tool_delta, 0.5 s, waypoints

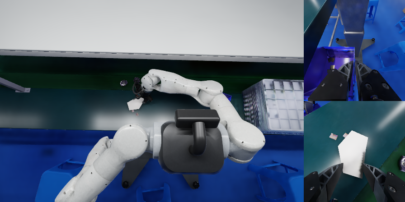R -65 1008 292, -30 93 -20, -70 -8 71, 49. L -93 1086 -20, 59 81 -2, -2 0 -100, 3. Camera 1030, 1 96 26, 100 -1 0

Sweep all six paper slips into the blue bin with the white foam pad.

R518471507500502503490 L500500500500500500497
